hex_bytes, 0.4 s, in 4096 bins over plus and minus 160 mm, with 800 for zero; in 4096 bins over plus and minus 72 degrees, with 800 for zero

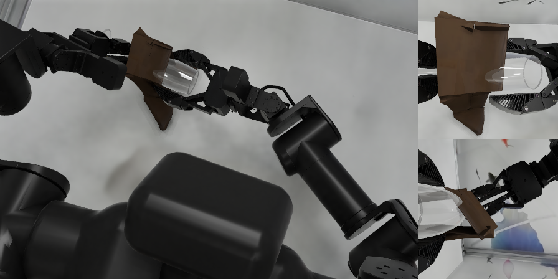R -93 1090 339, -90 20 39, 39 -1 92, 69. L -169 1086 375, 49 84 24, -34 44 -83, 8. Camera 1301, 0 98 18, 100 0 0

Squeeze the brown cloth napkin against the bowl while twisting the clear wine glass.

8058117FF7FE8017FF5D880B7D27F1BA57FD95AFFF
